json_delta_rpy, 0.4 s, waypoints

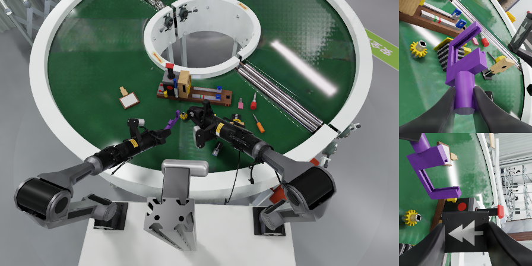R 323 -5 188, 61 72 -33, 36 11 92, 41. L 276 99 133, 63 -69 -35, -38 -67 64, 18. Camera -145 -39 921, 47 1 -88, 4 -100 1

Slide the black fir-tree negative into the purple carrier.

{"right": {"position": {"x": -11.2, "y": 7.8, "z": 11.1}, "rotation": {"roll": 2.0, "pitch": -7.0, "yaw": 7.6}, "grip": 0.00}, "left": {"position": {"x": -27.7, "y": -36.9, "z": -7.6}, "rotation": {"roll": -10.7, "pitch": 11.9, "yaw": -9.9}, "grip": 0.00}}
